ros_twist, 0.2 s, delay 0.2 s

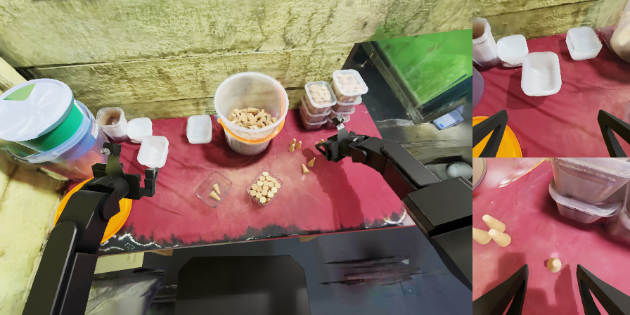R 621 -289 32, 60 35 -72, 50 -87 0, 54. L 471 287 145, 78 -11 -61, -14 -99 -1, 98. Base. Camera 218 24 654, 49 0 -87, -1 -100 0

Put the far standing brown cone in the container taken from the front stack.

right_twist: {linear: {x: 0.000, y: 0.003, z: -0.029}, angular: {x: -0.01, y: 0.03, z: -0.01}}
right_gripper: {position: 0.043}
left_twist: {linear: {x: 0.000, y: 0.000, z: 0.000}, angular: {x: 0.00, y: 0.00, z: 0.00}}
left_gripper: {position: 0.100}
cmd_vel: {linear: {x: 0.000, y: 0.000}, angular: {z: 0.00}}
